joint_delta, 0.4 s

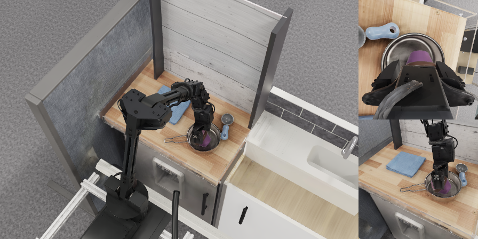R joints 0 18 22 -19 65 87, 282 -46 40, -23 -30 -93, -94 -17 29, 56. Camera -249 -329 1107, 43 29 -86, 55 -84 -1

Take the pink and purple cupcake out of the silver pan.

R495519488505517496501
